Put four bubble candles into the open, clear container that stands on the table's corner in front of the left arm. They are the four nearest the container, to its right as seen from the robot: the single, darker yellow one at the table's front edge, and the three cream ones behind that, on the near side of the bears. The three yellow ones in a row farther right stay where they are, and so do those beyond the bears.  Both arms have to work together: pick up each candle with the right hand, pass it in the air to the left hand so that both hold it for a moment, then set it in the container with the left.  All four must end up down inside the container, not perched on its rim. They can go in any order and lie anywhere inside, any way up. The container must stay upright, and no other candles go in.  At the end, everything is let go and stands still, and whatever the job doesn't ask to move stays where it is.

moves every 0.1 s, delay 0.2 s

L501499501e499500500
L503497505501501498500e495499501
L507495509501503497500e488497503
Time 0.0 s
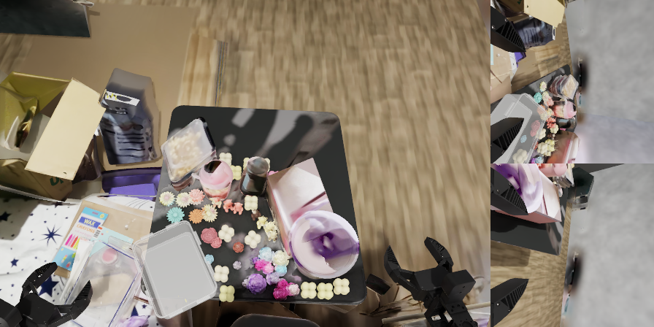C561 R603732328478525594597501522094e591755204 L410734308540528587591500458095e432739188

L510494513501505495500e482495505
L513492517501506493500e478493507
L516492520500506492500e474492509
L519491522499507491500e471490511
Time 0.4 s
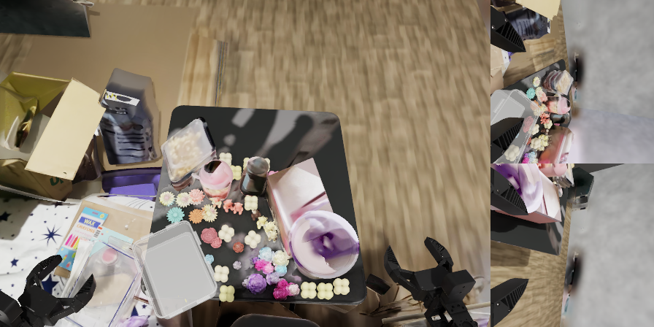C561 R603732328478525594597501522094e591755204 L413730312546523586589495454095e427737190

L522491523498509489500e467487514
L525493524497509488500e466484517
L527496524495509488500e465482519
L529497524492509487500e465480523
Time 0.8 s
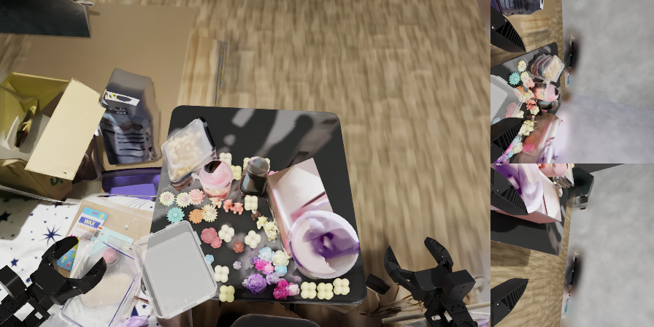C561 R603732328478525594597501522094e591755204 L422726322558516580581482445095e415733196

L531500523489509487500e465478526
L533504522487509488500e467476529
L533508520485508488500e469474531
L533511518483507489500e472472533
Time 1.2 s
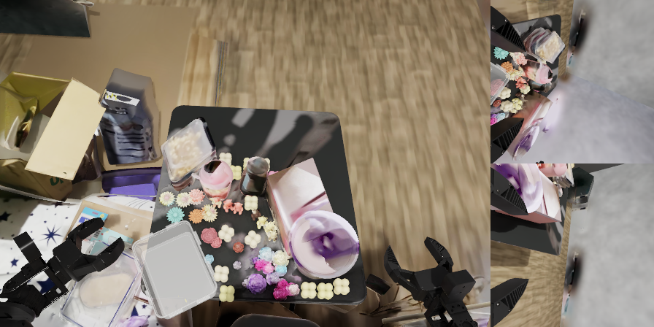C561 R603732328478525594597501522094e591755204 L435723331571513570568460439095e401724206

L533516515480507491500e474471536
L533519512479506493500e478470538
L531522510478505495500e482470539
L530525507477505496500e486470540
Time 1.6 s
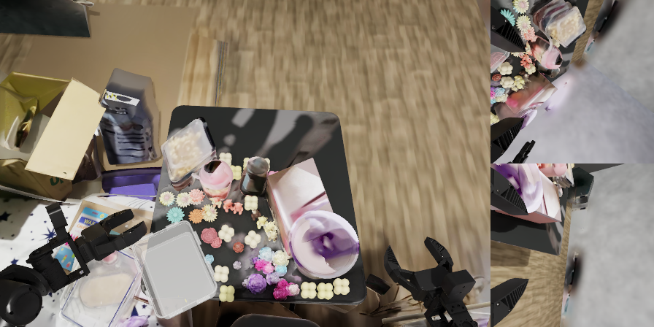C561 R603732328478525594597501522094e591755204 L449727338579518558554435447095e390712221

L527526504477504498500e489471541
L524527501477503500500e493472539
L522526499478503501500e497473539
L520526498479503502500e500475537
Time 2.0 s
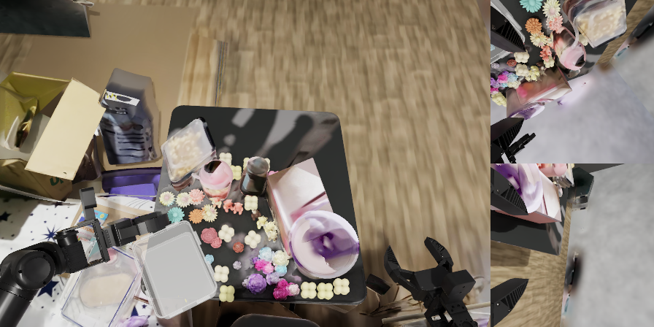C561 R603732328478525594597501522094e591755204 L462736341584531545548418469095e385700237

L516526496480502503500e502478535
L513523495482501503500e504481531
L511520496484501504500e505481528
L508515497487501504500e506483525
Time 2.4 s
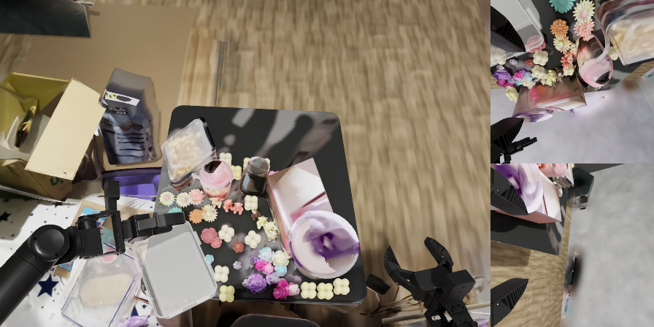C561 R603732328478525594597501522094e591755204 L470745340584545531550413493095e385690252

L507513496489501503500e506487521
L504513495490500503500e505490516
L503510497493500503500e504493512
L501505498496501502500e503496507
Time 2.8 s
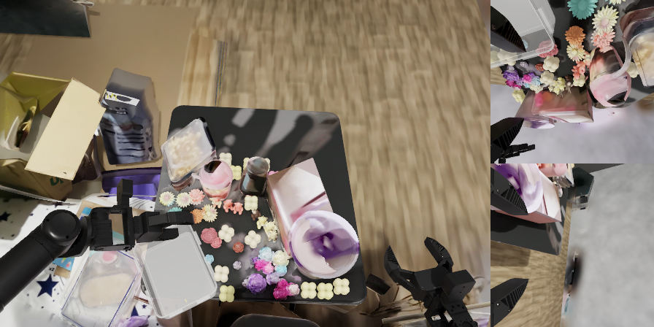C561 R603732328478525594597501522094e591755204 L473751338581554521554416509095e388684261

L500502499e501498503
hold
hold
hold
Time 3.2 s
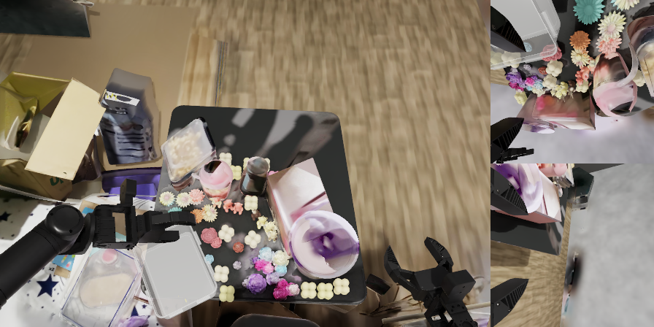C561 R603732328478525594597501522094e591755204 L474753338580557518556418513095e389682264

hold
R488499506499493495468
R477498513498487490468
R472498514498485488472
R471498513498484489484e547483518
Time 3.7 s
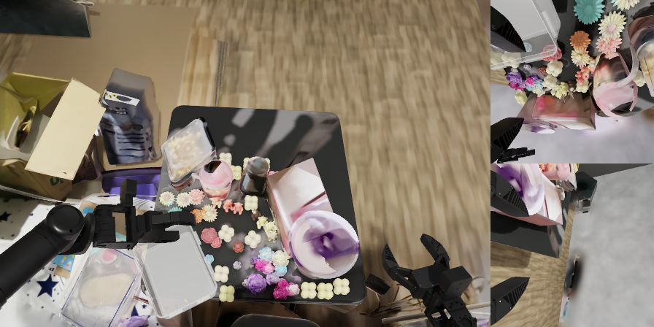C561 R600731329473528592596496529084e596753206 L474753338580557518556418513095e389682264

R470498511498484489500e547480521
R471498511498485488500
R469498509498485488500
R469499508497484489500
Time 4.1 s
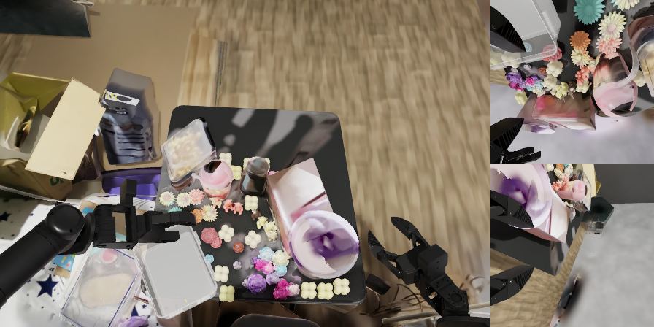C561 R588730335459537583585482550062e615747213 L474753338580557518556418513095e389682264

R469500507497484489500
R470499507498485488500
R469500506498485488500
R469500506498484489500
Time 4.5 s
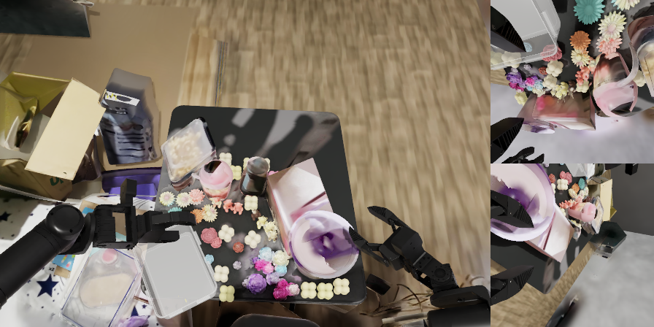C561 R575730339448548571568472568062e629737227 L474753338580557518556418513095e389682264

R469501505498484489500
R470502505498485488500
R470503504498485488500
R470503503498485488500
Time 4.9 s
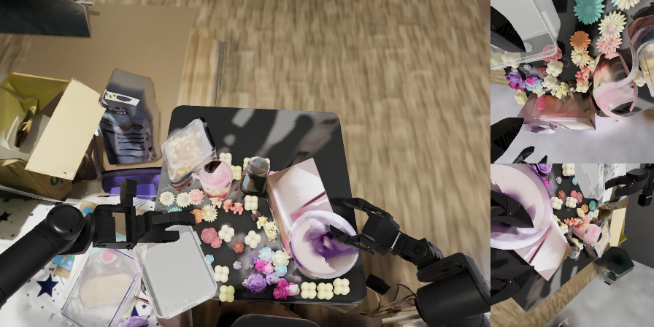C561 R562730341443559557545465582062e638724243 L474753338580557518556418513095e389682264

R470503504498485488500
R470504504498484488500
R469506503498484489500
R469507502498485489500
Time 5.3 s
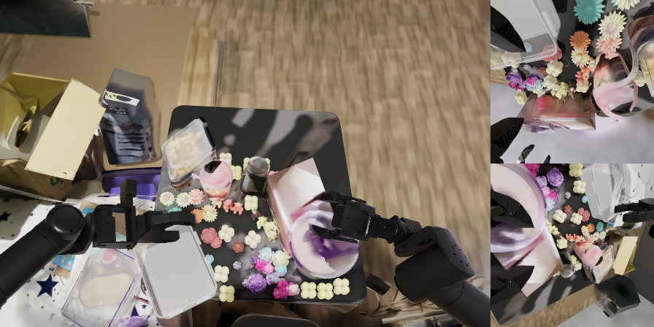C561 R550732343443571541519463591062e637714261 L474753338580557518556418513095e389682264

R470509501498485488500
R470510501498485488500
R472513501498485489500
R473515501498485489500
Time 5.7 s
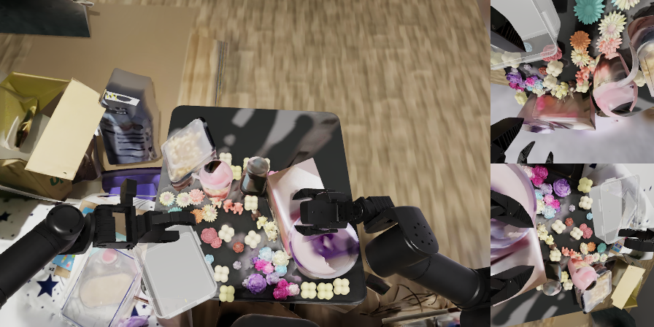C561 R537735343448582526492465593062e630709277 L474753338580557518556418513095e389682264

R475517501498485488500
R475518501498485488500
R478521501498485488500
R480523500498485488500
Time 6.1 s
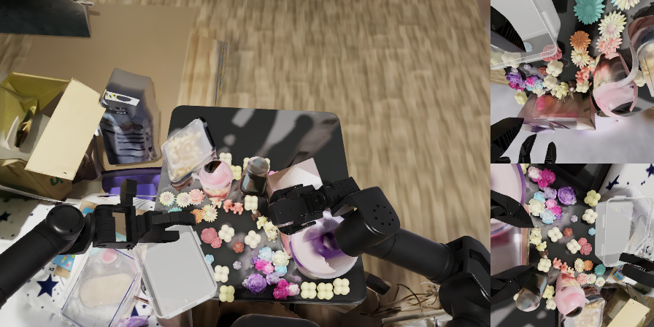C561 R526742343458590512465472589062e619705290 L474753338580557518556418513095e389682264

R483526500497486488500
R485527500497486488500
R488528500498485488500
R490529499498485489500
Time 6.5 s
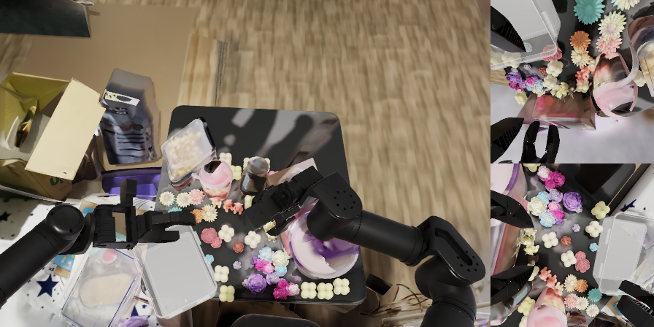C561 R518751343473596500442483580062e607703298 L474753338580557518556418513095e389682264

R493530499498487489500
R496527500498489491500e477492508
R498520500499492493500e484490506
R501516502500497496500
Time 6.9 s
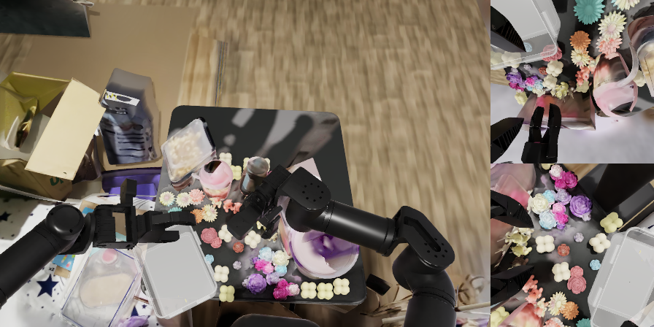C561 R513763342489599493425496566062e596703303 L474753338580557518556418513095e389682264

R499515500
R499514500
R498511499
R499507499e499496501
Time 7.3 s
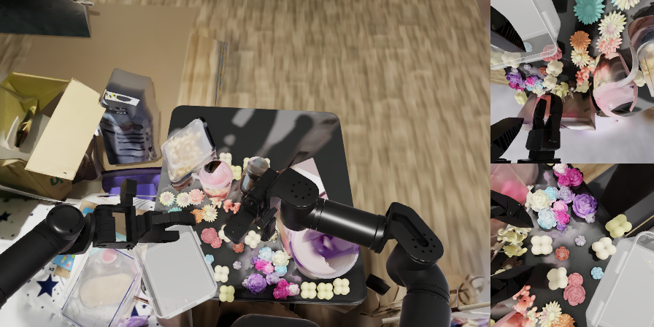C561 R513770343494599491422500562062e592702304 L474753338580557518556418513095e389682264

R500506499e500495501
R501504501
R500506500
R499506499
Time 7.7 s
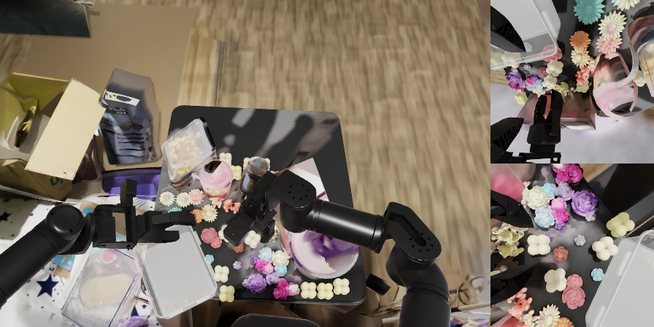C561 R513773342494599491421500562062e592702304 L474753338580557518556418513095e389682264

R499507499
R499505499
R499503500
hold
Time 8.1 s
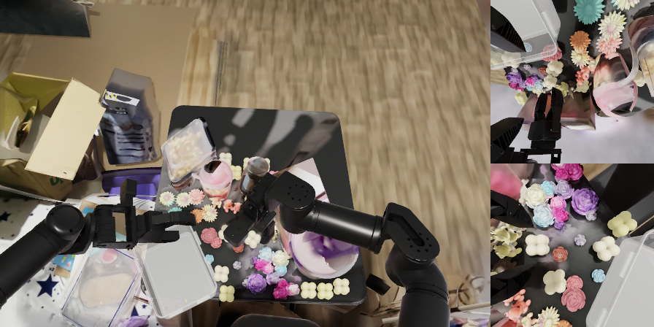C561 R513775342494599491421500562062e591702304 L474753338580557518556418513095e389682264

hold
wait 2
R499505496
R498509492501500500500
R498507493
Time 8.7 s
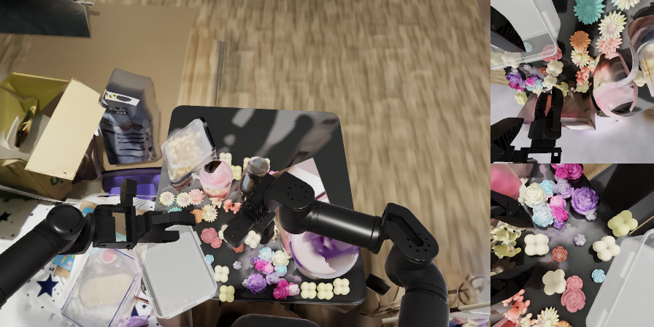C561 R513776342494599491422500562062e591703304 L474753338580557518556418513095e389682264

R500506497
R500507500
R501508499
R500507499
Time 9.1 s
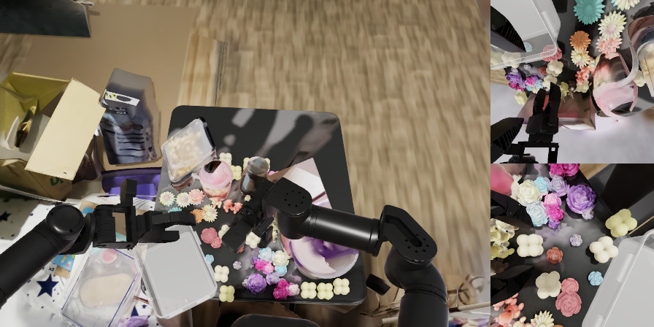C561 R512779340494599492421500562062e591704304 L474753338580557518556418513095e389682264

R499505499
R499505499
R500506500
R500506500
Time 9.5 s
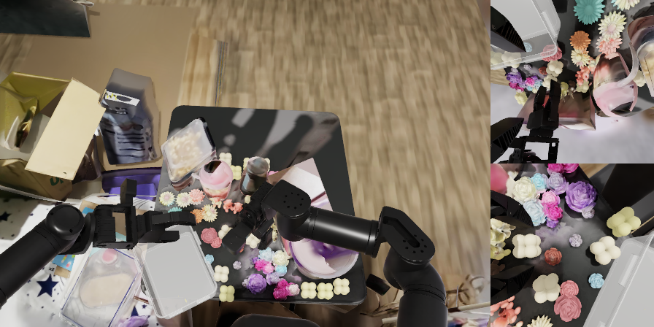C561 R512781340494599492421500562062e591705304 L474753338580557518556418513095e389682264

R500503500
hold
hold
hold
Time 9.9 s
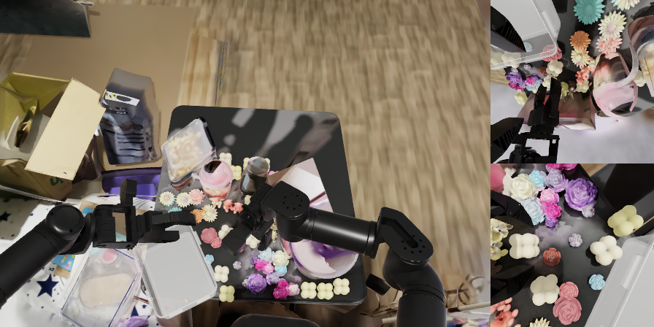C561 R512783340494599492421500562062e591706304 L474753338580557518556418513095e389682264

R500500500500501500466
R500500500500501500466
R499499500500500500473
R499499499500500500484
R500499499500500500484
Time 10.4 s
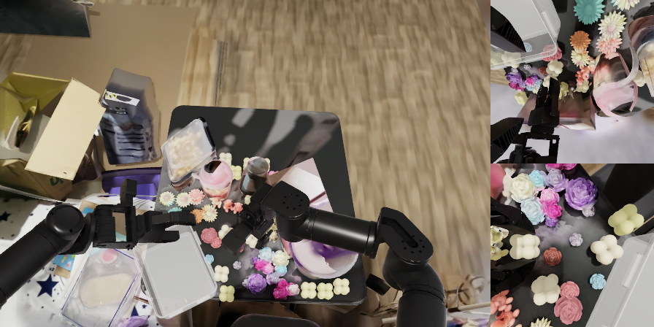C561 R512783340494599492422500562044e591706304 L474753338580557518556418513095e389682264

R500499500500500500484
R498485500498504503490
R497472500496508506490
R488472501495511509490
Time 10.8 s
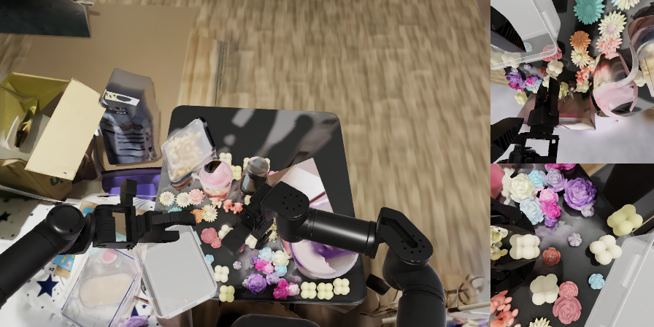C561 R511782339493599491422500563044e591706303 L474753338580557518556418513095e389682264

R479480500494513511490
R473487498493514512490
R470490497492513511490
R469491497492513511490
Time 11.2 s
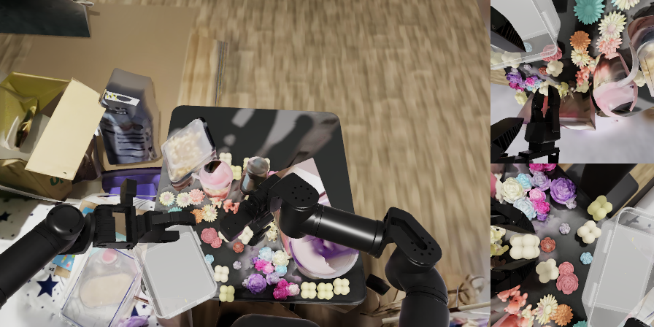C561 R505773340478597487435495576044e592706303 L474753338580557518556418513095e389682264

R470491498493514511490
R472491498493514511490
R472490497493513511490
R483493498496507507490
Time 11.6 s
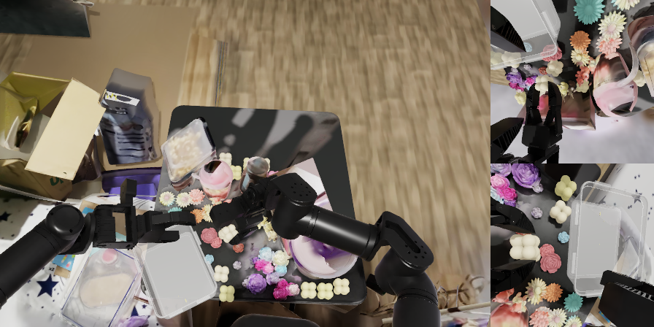C561 R493769340459590484453495588044e589712302 L474753338580557518556418513095e389682264

R485490497496507507490
R481485498494511509490
R478481497493511510490
R479480498493511510490
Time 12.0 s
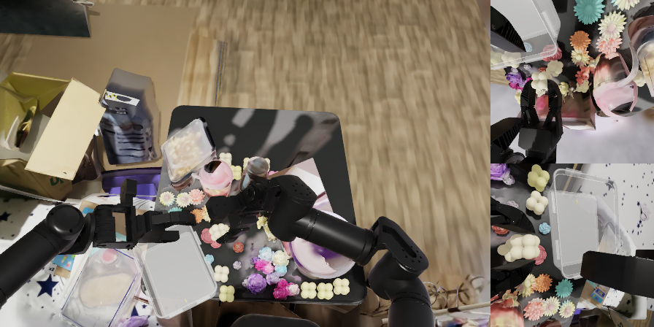C561 R485765340446583485467496594044e587716301 L474753338580557518556418513095e389682264

R487488498496507506490
R495495498499502502490
R499499498
hold
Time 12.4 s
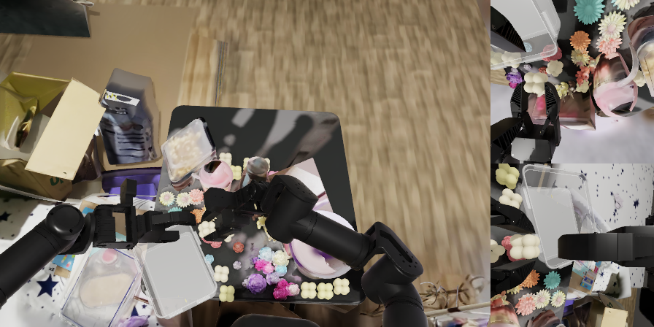C561 R479760339436576487479500598044e585720299 L474753338580557518556418513095e389682264

hold
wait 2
R490491497
R479482493500499501490
R478480494
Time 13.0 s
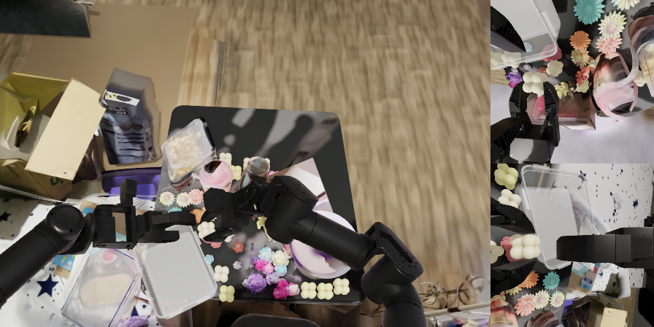C561 R479759339436576487480500598044e584720299 L474753338580557518556418513095e389682264

R486487498
R494494500
R497498500
hold
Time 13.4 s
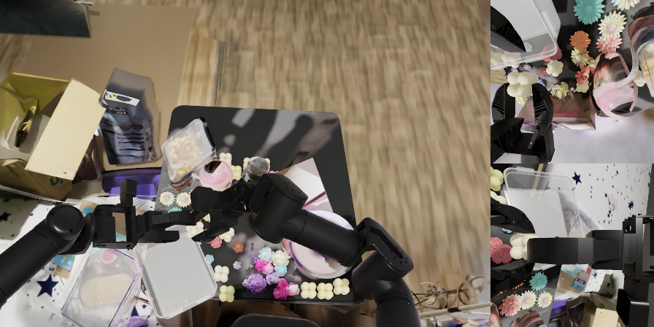C561 R472753337435575486478500598044e579718301 L474753338580557518556418513095e389682264

hold
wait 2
L500500500500500500460
L501501500500500500460
L501501500500500500460
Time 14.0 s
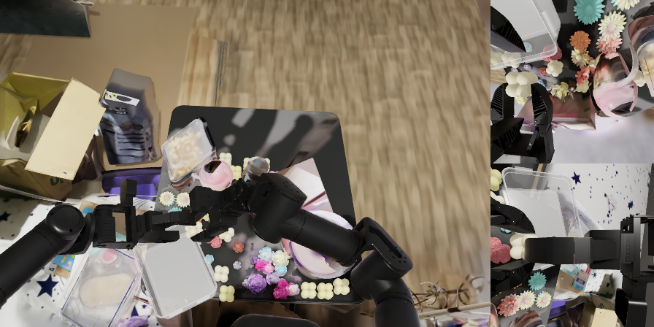C561 R471753337435575486479500598044e579718301 L474753338580557518556418513093e389682264

L500500500500500500460
L500500500500500500471
L500500500500500500481
L501500500500500500485
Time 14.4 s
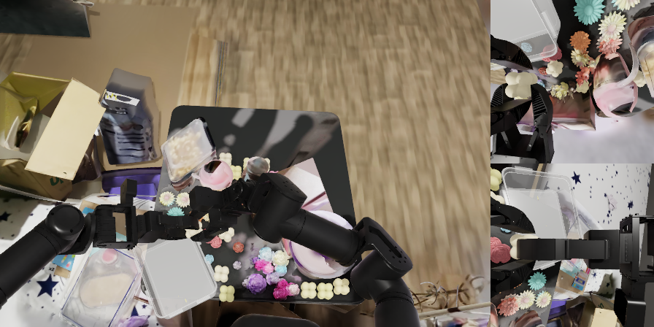C561 R471753337435575486479500598044e579718301 L474753338580557518556418513046e389682264

L501500500501500500485
L501500500500500500485
hold
hold
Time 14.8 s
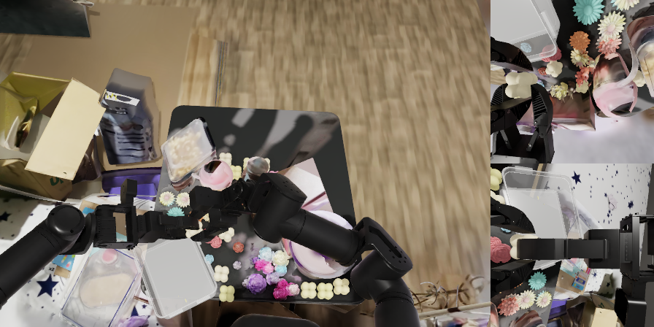C561 R471753337436575486479500598044e579718301 L474753338580558518556418512044e389682264

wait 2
R500499500500500500518
R500499500500500500518
R505503501500500500515 L495505499499499504490
R509506502500500500507 L490510498497498509490
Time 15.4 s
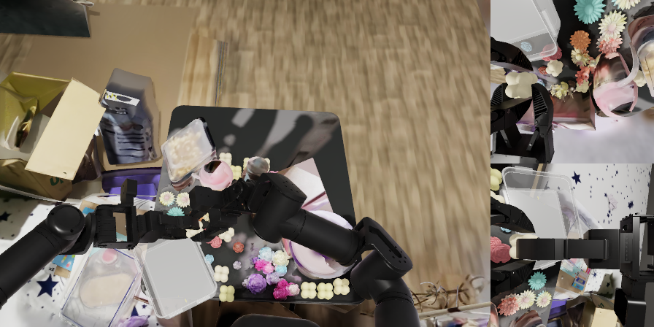C561 R471753337436575486479500598050e579718301 L474753338580557518556418513044e389682264

R513510503 L488509499497497510490
R513510502e513498500 L489509499496496512490
R513511503e513497500 L489509499495496515490
R513510505500505497500 L489508498495496516490
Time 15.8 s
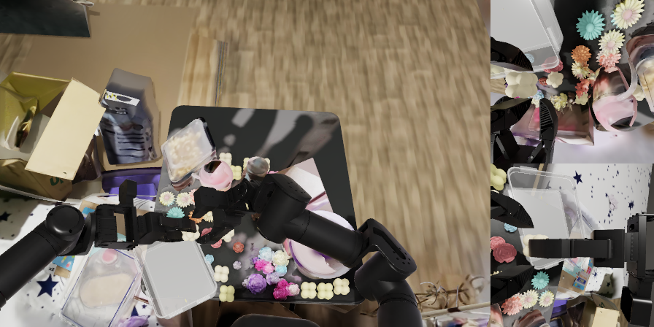C561 R474755337435575486478499598061e581719301 L470757337571568517566427518044e389682264

R513510504499510495500 L489508499495496516490
R511509502499510495500 L490509498494496515490
R511509503499510495500 L489509498494497516490
R511509502499510494500 L489509498494497517490
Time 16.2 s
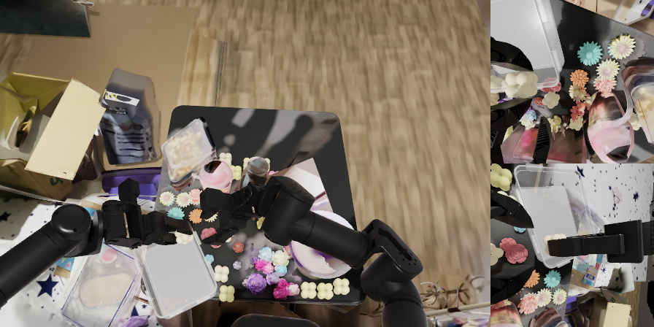C561 R479758339438578491487501599061e584719300 L465761336552584515579446528044e389679265

R509508501499509495500 L489509498495496516490
R509508501499509495500 L489509497495496516490e508491514
R510510502498510495500e497500500 L488509497494496516490
R508509502499510496500e496500500 L490509498494497516490
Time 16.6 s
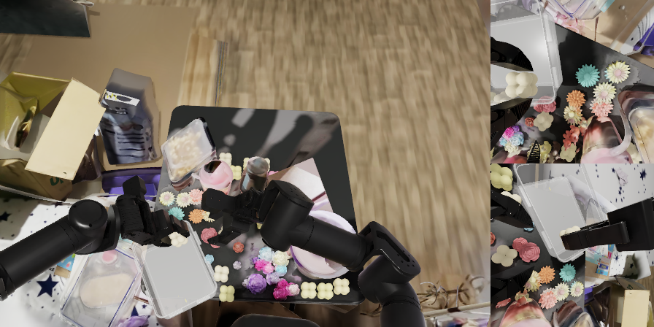C561 R483762340444583499502502600061e583720300 L460765335529595509588469537044e393673270

R510508505500510495500 L490510498494497517490
R509508502499509495500 L492511498496497511490e507506514
R507508501499508496500 L495511498498498505490
R507508502499508496500 L493511499498499504490
